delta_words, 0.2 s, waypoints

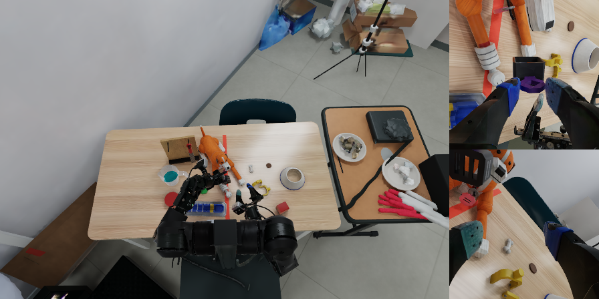R 68 1152 394, -29 -1 96, 65 -74 19, 57. L -34 1121 429, 49 77 41, 77 -60 20, 24. Camera 1276, -1 89 46, 100 1 0

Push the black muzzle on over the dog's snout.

R right 2 down 2 tipnear 1 open 1 L right 22 down 1 away 4 tipright 1 close 24
